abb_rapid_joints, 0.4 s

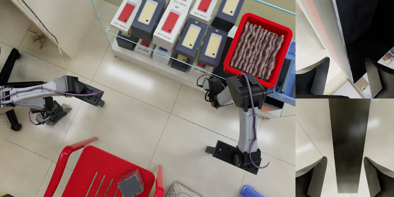R joints -55 180 62 42 -10 -31, 155 -603 -367, 29 -10 -95, -38 -92 -2, 68. L joints -145 148 49 36 37 -58, -342 314 -174, -63 29 -72, -76 -1 66, 67. Camera 63 -20 975, -16 -7 -99, -39 92 0
T_ROB_R: MoveAbsJ [-55.3,180.1,62.3,42.5,-10.2,-31.4], vmax, fine, tool0;
T_ROB_R: g_MoveTo 68.1;
T_ROB_L: MoveAbsJ [-145.1,148.5,48.8,35.7,36.7,-57.8], vmax, fine, tool0;
T_ROB_L: g_MoveTo 66.6;

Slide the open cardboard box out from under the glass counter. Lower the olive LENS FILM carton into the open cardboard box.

T_ROB_R: MoveAbsJ [-55.7,180.8,63.0,43.8,-10.7,-31.7], vmax, fine, tool0;
T_ROB_R: g_MoveTo 26.6;
T_ROB_L: MoveAbsJ [-146.7,141.8,49.7,15.8,22.5,-57.2], vmax, fine, tool0;
T_ROB_L: g_MoveTo 39.6;
